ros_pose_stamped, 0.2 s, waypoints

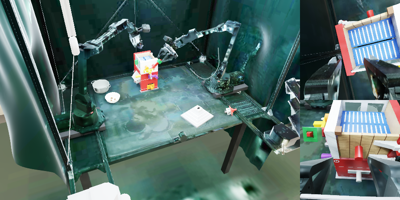R 225 -109 215, -3 86 -51, 100 4 2, 54. L 282 25 310, 19 -50 -85, -93 17 -31, 36. Camera -1021 484 936, 73 -30 -62, -38 -93 0
right_pose: {position: {x: 0.2245, y: -0.1087, z: 0.2152}, orientation: {x: -0.597, y: -0.629, z: -0.349, w: 0.354}}
right_gripper: {position: 0.0544}
left_pose: {position: {x: 0.2821, y: 0.0246, z: 0.3095}, orientation: {x: 0.586, y: -0.761, z: 0.266, w: 0.079}}
left_gripper: {position: 0.0357}

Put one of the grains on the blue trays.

right_pose: {position: {x: 0.2009, y: -0.1161, z: 0.2301}, orientation: {x: -0.559, y: -0.669, z: -0.326, w: 0.366}}
right_gripper: {position: 0.0551}
left_pose: {position: {x: 0.2811, y: 0.0549, z: 0.3129}, orientation: {x: 0.580, y: -0.778, z: 0.235, w: 0.056}}
left_gripper: {position: 0.0368}
